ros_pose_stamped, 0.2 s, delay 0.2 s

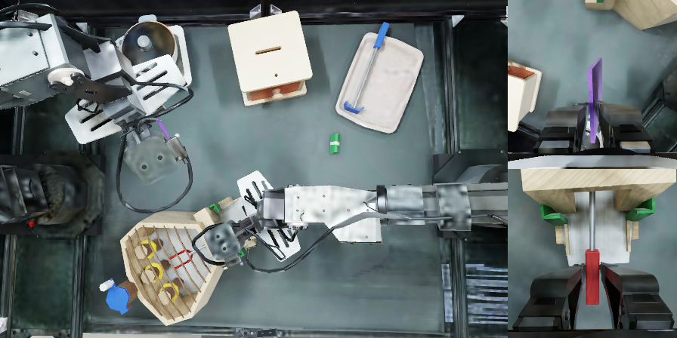R -46 18 106, -15 29 -95, 88 47 0, 14. L 125 179 250, 0 0 -100, -52 86 0, 5. Camera -1 5 702, 9 3 -100, 0 -100 -3
right_pose: {position: {x: -0.0459, y: 0.0182, z: 0.1063}, orientation: {x: -0.509, y: -0.845, z: -0.086, w: 0.139}}
right_gripper: {position: 0.0144}
left_pose: {position: {x: 0.1253, y: 0.1790, z: 0.2496}, orientation: {x: 0.268, y: -0.963, z: 0.000, w: 0.001}}
left_gripper: {position: 0.0053}

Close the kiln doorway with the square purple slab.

right_pose: {position: {x: -0.0164, y: -0.0325, z: 0.1077}, orientation: {x: -0.514, y: -0.851, z: -0.061, w: 0.086}}
right_gripper: {position: 0.0000}
left_pose: {position: {x: 0.1250, y: 0.1793, z: 0.2497}, orientation: {x: 0.269, y: -0.963, z: 0.000, w: 0.001}}
left_gripper: {position: 0.0000}
